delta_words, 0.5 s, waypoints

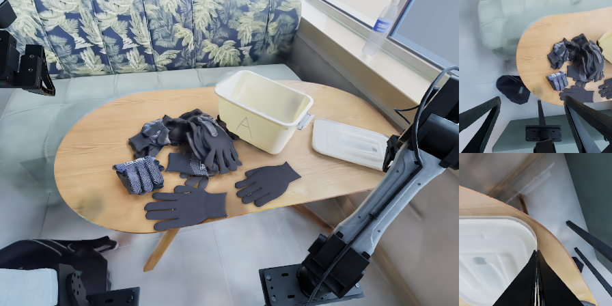R 531 515 443, -5 100 -3, -32 -5 -95, 2. L -323 225 317, -9 87 48, 99 2 16, 98. Camera 544, 6 74 67, 100 -8 0

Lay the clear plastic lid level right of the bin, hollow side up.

R right 3 down 11 away 8 tipaway 1 ccw 2 tipright 2 close 2 L right 0
